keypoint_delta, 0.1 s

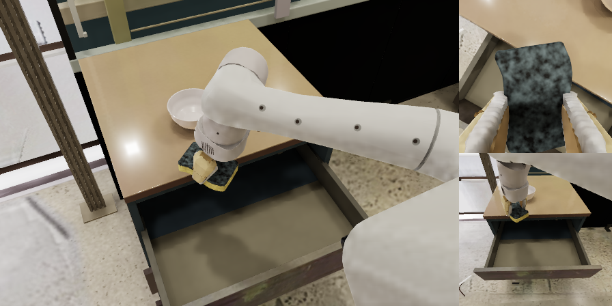R -47 613 518, -21 95 23, 58 -6 81, 59. Camera 939, 0 74 67, 100 0 0

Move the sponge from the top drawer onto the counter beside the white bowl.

R478502512522497531476503467
